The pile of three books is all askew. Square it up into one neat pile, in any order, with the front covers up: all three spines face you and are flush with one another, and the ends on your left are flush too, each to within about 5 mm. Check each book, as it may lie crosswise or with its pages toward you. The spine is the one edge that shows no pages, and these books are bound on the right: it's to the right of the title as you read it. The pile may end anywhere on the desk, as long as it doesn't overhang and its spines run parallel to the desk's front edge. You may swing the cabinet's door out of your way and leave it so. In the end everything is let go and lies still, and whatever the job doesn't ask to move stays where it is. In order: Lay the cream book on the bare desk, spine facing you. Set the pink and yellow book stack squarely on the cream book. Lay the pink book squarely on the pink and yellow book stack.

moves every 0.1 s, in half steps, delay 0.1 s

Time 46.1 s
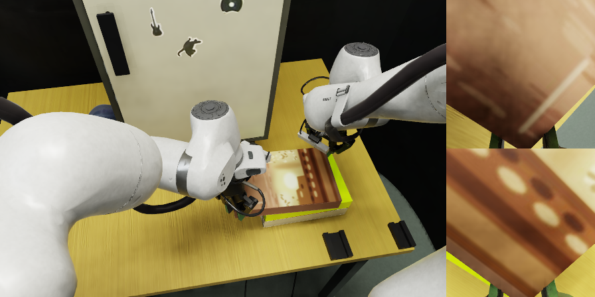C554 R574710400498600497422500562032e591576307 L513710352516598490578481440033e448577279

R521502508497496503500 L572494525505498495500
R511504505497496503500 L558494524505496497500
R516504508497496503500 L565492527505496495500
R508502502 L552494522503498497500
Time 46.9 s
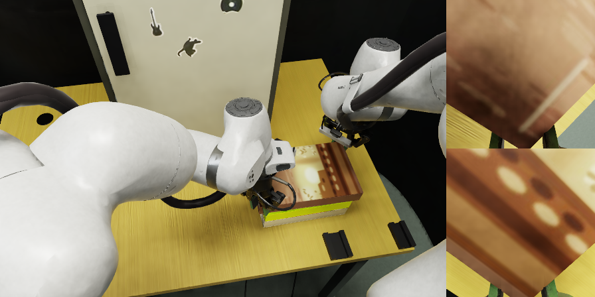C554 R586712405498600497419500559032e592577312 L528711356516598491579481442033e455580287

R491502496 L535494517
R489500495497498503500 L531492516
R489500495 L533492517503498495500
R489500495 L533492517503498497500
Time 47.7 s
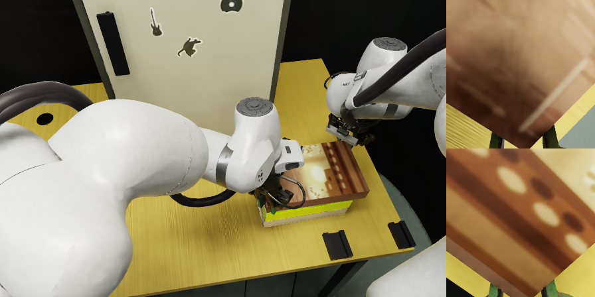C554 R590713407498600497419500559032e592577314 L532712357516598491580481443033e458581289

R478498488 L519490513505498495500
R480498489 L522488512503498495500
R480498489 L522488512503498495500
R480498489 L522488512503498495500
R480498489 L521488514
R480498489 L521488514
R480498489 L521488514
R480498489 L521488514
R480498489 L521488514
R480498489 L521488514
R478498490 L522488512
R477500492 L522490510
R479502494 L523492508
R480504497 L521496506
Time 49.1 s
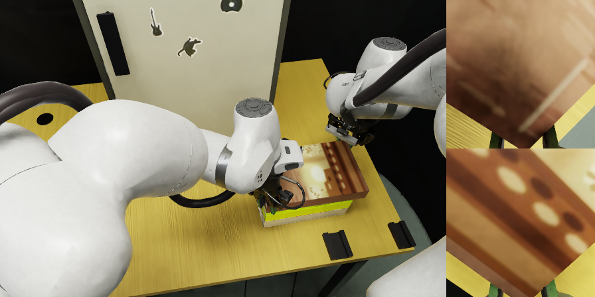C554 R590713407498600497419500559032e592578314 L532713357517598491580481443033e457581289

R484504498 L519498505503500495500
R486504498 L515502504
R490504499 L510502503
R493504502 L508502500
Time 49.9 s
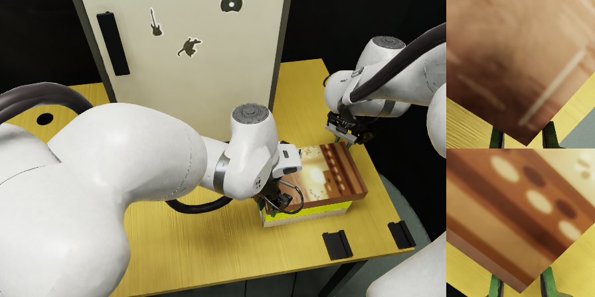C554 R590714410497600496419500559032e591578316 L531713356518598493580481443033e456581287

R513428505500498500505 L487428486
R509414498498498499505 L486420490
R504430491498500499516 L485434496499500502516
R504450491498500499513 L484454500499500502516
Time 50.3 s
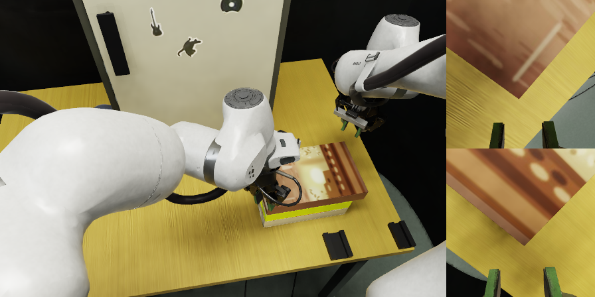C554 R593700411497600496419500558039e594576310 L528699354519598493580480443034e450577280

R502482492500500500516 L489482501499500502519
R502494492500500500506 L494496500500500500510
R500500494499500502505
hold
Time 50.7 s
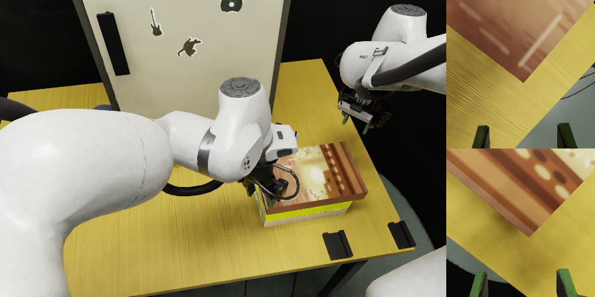C554 R594696410497600495419501558056e595576306 L526695354518598493580481443055e448576277

hold
hold
hold
hold
hold
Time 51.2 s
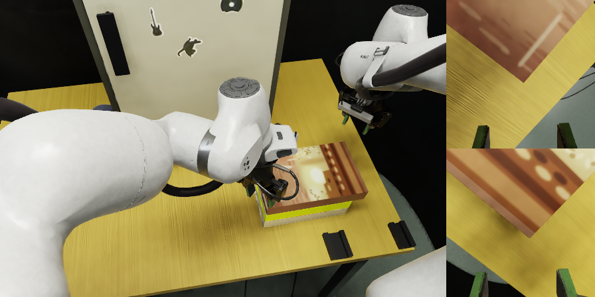C554 R594696410497600495419500558056e595576306 L526695354518598493580481443055e448576277

hold
hold
hold
hold
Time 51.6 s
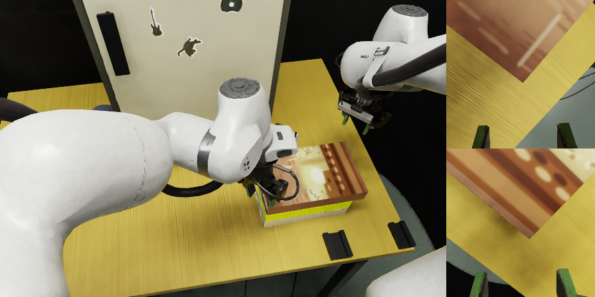C554 R593695409497600495419500558056e595576306 L526695354518598493580481443055e448576277

hold
hold
hold
hold
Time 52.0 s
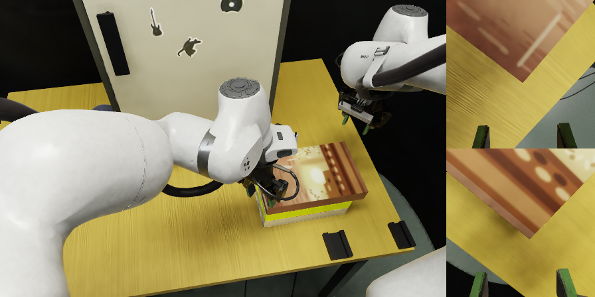C554 R593695409497600495419500558056e595576306 L526695354518598493580481443055e448576277

done
